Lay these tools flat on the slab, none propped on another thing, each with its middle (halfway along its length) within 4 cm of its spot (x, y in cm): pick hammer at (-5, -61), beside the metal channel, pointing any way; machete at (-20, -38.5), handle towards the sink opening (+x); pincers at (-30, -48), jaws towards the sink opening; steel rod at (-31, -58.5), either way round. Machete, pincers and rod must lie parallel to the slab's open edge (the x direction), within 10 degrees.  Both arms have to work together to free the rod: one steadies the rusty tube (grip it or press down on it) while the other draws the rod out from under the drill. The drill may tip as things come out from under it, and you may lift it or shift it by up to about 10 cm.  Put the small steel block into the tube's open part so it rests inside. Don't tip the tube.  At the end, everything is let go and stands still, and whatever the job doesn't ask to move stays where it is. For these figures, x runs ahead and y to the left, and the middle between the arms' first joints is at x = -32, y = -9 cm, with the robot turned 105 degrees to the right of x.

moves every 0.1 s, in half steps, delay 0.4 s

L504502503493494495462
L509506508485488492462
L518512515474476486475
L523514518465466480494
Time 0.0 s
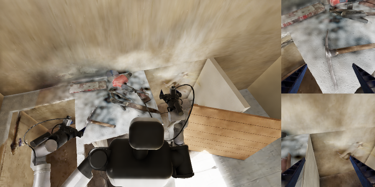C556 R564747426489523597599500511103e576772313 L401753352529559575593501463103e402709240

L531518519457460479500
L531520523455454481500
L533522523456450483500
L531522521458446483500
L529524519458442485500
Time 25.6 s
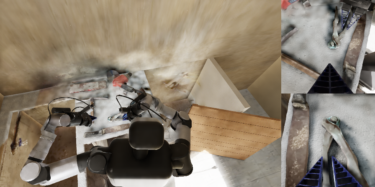C556 R473780374432572486480500598036e575734351 L431753365555573541560499420000e384700274

R572416532501518496500 L600492534506502491500
R587416538497530493500 L600490534508500491500
R595424552497534493500 L598496534508500491500
R595432564499534494500e545466487 L598502534508502491500
R592454584497536493500e530476491 L595512540508502491500
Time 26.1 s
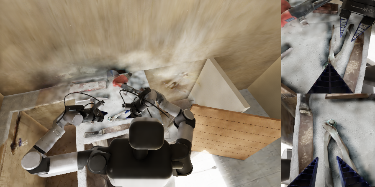C556 R483764377432572489487503599044e582727352 L454750375560566546561500421000e383694286

R587470601496538497500 L593520539506500491500
R581488612496538497500 L588532543506500491500
R576496618496536497500 L589538549506500489500e541516612
R570504619496536499500 L598550556508502487500e539554620
R566508616496536499500 L608562562508502485500e541590622
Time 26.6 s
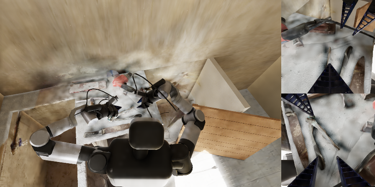C556 R506749395434575507518506598044e591718350 L477750386564557552563501422000e388687307

R533530598496528499500 L607570566509500483500e542618614
R503548582498520500500 L597572566507498481500e546628594
R469570552498510500500 L572562558502496486500
R452576535 L560550556503496492500
R454562519 L562536553
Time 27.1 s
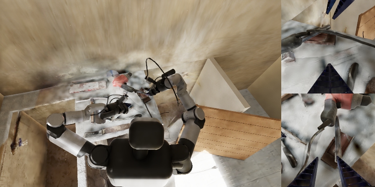C556 R521750423439576524546509588044e587715352 L497761399568548556562503422000e397695329

R474542512 L560530552
R492518509 L549518546
R499508504 L539512533
R504502503 L519510517
L508510503
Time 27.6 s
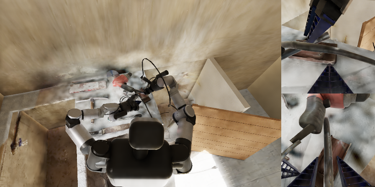C556 R511765432440575526550510586044e576718356 L514772413570542558564500423000e409715345

R504502501 L500512498
R504502501 L503514496
L503512496
L503510496
L503510496
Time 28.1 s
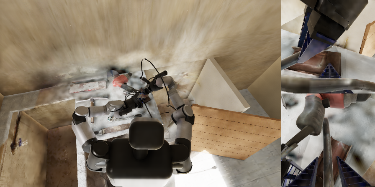C556 R510766432440576526550510586044e575718356 L519774418570542559564500423000e416717349

L503514496
L503512496
L503512496
L501512496
L501512496
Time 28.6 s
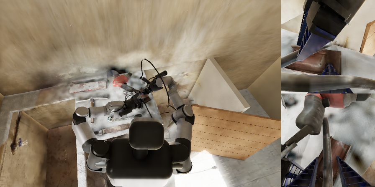C556 R511766432440576526550509586044e574718356 L519775418570541559564501423000e416718349

L501512494
L501512494
L501512494
L501512494
R487514506 L501512494
R472528512500498498500 L501512494
R466534513 L501512494
R469532513 L501512494
R484520510500500500460 L501512494
R493506503500500500460 L501512494
